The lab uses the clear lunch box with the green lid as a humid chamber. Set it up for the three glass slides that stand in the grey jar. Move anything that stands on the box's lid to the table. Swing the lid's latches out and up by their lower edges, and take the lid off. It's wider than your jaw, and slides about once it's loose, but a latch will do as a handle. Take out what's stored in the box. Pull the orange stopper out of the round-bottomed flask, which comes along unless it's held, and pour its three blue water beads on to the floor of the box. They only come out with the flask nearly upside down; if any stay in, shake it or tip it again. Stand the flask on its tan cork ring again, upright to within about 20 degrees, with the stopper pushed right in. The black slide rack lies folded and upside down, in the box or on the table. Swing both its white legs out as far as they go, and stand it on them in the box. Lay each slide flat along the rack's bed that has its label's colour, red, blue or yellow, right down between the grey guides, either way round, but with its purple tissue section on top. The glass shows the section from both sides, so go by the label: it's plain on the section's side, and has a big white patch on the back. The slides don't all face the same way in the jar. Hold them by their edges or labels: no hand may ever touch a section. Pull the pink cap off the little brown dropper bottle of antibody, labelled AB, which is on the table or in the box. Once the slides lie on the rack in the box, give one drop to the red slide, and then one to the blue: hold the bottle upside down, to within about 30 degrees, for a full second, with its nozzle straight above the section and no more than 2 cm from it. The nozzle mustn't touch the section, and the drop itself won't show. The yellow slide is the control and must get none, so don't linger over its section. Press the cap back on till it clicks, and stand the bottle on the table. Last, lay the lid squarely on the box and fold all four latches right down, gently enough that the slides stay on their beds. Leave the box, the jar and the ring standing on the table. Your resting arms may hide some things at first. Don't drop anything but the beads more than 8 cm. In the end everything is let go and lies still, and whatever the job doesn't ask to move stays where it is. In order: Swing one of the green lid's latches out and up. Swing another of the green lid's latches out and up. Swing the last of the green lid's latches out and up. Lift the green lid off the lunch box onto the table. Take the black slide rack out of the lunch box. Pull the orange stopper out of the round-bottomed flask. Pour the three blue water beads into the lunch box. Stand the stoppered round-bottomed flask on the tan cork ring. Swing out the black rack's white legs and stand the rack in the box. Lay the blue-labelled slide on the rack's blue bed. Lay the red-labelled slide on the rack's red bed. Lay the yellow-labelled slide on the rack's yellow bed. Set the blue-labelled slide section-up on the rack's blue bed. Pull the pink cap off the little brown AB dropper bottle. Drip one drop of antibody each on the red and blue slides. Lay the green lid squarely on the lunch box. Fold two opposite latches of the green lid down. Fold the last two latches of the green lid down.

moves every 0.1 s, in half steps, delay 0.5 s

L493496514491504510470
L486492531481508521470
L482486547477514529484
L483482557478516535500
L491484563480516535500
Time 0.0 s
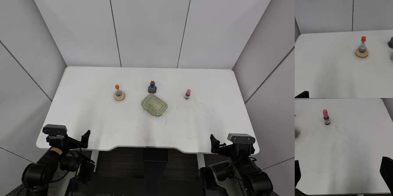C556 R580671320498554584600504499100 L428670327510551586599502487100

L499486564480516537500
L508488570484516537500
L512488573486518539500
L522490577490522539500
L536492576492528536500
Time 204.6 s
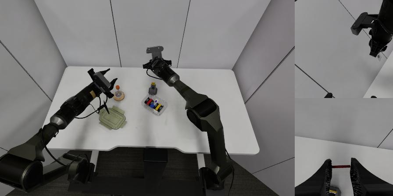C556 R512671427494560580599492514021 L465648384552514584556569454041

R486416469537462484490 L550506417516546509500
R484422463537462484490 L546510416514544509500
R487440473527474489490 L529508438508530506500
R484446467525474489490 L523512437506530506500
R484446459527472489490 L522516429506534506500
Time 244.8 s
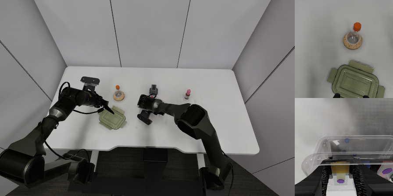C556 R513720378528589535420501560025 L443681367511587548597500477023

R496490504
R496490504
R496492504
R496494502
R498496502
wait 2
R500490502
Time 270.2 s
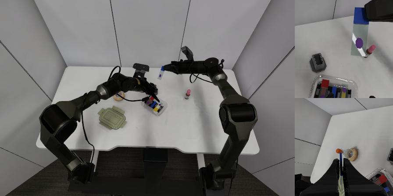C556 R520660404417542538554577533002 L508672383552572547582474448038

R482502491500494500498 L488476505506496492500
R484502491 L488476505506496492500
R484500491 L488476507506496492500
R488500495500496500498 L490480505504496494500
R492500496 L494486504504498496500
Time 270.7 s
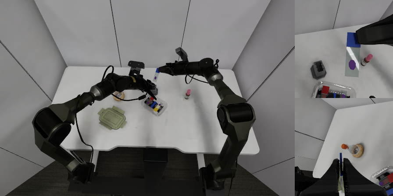C556 R514660401416542533552577536002 L505667384555566551581472449038

L496492504
L494494504
L494494504
L496494504
L498492502
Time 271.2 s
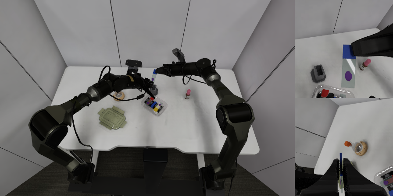C556 R511660399415542531551577537002 L504664384557563554581470449038

L498494500
hold
hold
hold
hold
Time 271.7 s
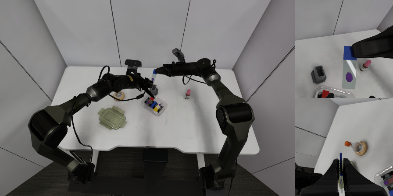C556 R511660399415542531551577537002 L504663384557562554581470450038

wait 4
L509512512
L515520519
L517524523498498502500
L519524523
L517518521
L515514519
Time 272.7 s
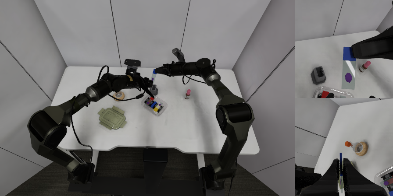C556 R511660399415542531551577537002 L504663384557561555581470450038

L513512515
L513512515
L513512515
L515512515
L513510511
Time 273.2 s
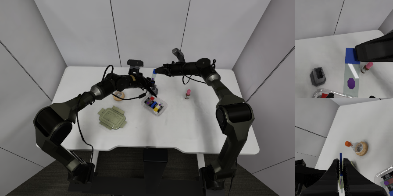C556 R511660399414542531551577537002 L506666388556562554581469451038

L510506507
L508504506
L506502504
L506502504
L506502504500500500472
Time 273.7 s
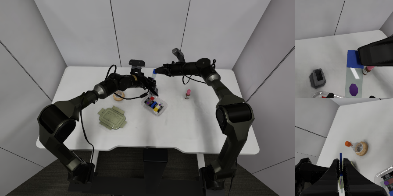C556 R511660399414542531551577537002 L507669390556562555582469451038

L506502504500500500472
L504502502500500500484
L500502504500500500490
L500502502500500500490
L498502502500500500490
hold
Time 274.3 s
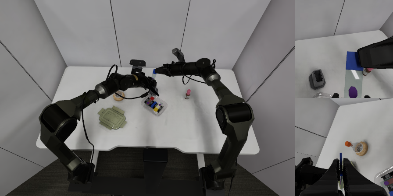C556 R511660399414542531551577537002 L508669390556562555582469451023

hold
hold
hold
R500500498500500500516
R500500498500500500517
R500500498500500500511
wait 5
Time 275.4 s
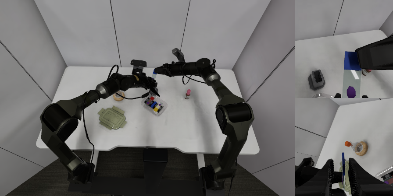C556 R511660399414542531551577537017 L509670391556562555581470450021

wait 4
R526492495502500498500 L508524496493504510490
R551484487502500496500 L516552493487508521490
R568506495507498484500 L516576491481512529490
R572534504513496473500 L515596487476512535490
R555542509511496473500 L511580485479510529490
R551556513510494469500 L509572486481510527490
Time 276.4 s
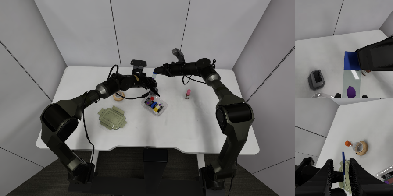C556 R511660399414542530551577537017 L509670390556562554581470450021

R553566517512492467500 L507572486483510529490
R547562518511492471500 L505562488485510527490
R551566519510492469523 L501568484483510529490
R557570521510492465523 L499572484482510533490
R551560519510494469511 L497562486485508529490
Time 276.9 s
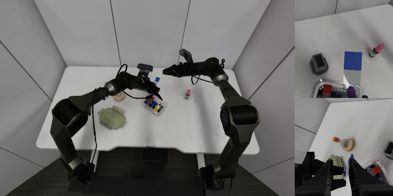C556 R522662398419549532559569542017 L511683389548577542583477448021

R557562521510492467500 L493566482486506531490
R563564523512490465500 L489570481484506533490
R555556521511492471500 L491558484485506529490
R561556521510492469500 L487562485487506527490
R567558521510490465500 L487566487489506527490
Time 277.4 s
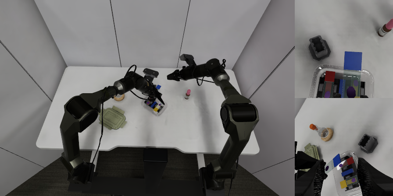C556 R530673400428563530567553551039 L511695386536588530582486445021

R559550519508490470500 L489556489491504522490
R565552519508488470500 L492550492495502516490
R571554518510486465500 L496544494497500510490
R561546517509488472500 L498534498498500506490
R559542517509488472500 L500526496
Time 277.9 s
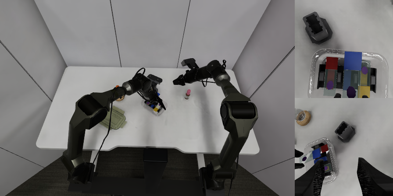C556 R540684401439574529572536559039 L509707383520596520582495442021

R557540515507490474500 L498520496
R555536515507490476500 L498514496
R549532514505492480500 L498514496
R543526514505492482500 L498514498
R537520512505494486500 L500512498
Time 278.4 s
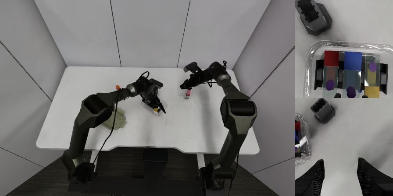C556 R551694402452584526571520568039 L507714382514598517581499442021

R533518512505494488500 L500510498
R531516512503496488500 L500506498
R529518511503496488500
R529516511503498490500
R529516513503498490500
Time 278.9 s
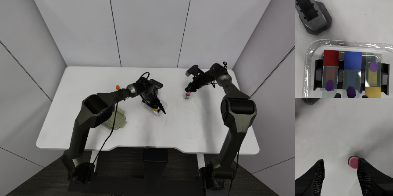C556 R559700402461589524567509574039 L507715382513598517581499442021

R525514511502498492500
R518512509502500494500
R514506509
R513504511
R513504511
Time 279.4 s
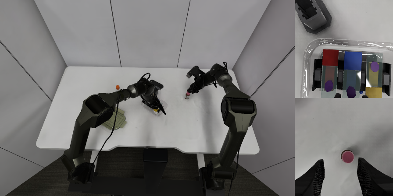C556 R562702403465590524564505577039 L507716381512598517581500441021

R512504509
R510504509
R508502506
R504502504
hold
hold
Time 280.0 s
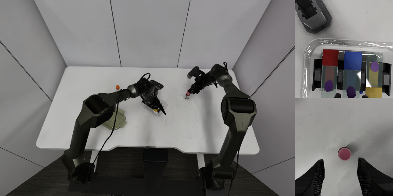C556 R564703403466591524563503577039 L507716381512598517581500441021

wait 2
L500506500
L502510500
L502512500
L502514500
L500514500
L500512502
L500508502
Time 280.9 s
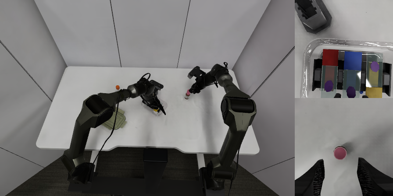C556 R565704404467591525564502577039 L507717381512598517581500441021

L500504502
hold
hold
hold
L500500502502500500514
